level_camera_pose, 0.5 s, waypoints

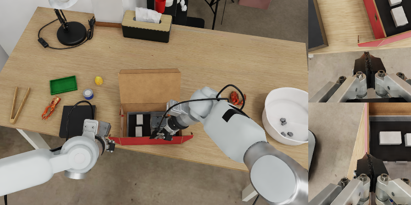R -10 972 384, -53 85 -1, -2 0 100, 3. L -165 952 360, 9 90 43, 98 -1 -19, 0. Camera 1049, 0 88 48, 100 0 0
R497743346447585499498500600003 L459738340509590543598499481000

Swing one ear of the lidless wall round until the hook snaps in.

R497743348447585497499503600000 L458738340509590543598500481000
